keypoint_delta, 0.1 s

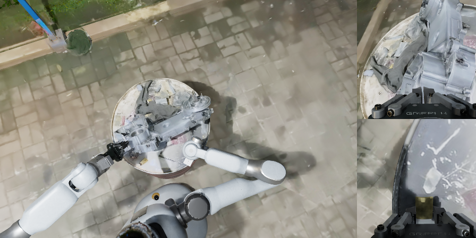R 110 1374 235, 13 96 26, -89 0 45, 25. L -245 1149 207, 39 70 59, 51 37 -78, 4. Camera 1386, 0 96 27, 100 0 0

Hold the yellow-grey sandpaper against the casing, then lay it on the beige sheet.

R500500500494500503506500497 L500500500500499501500499501
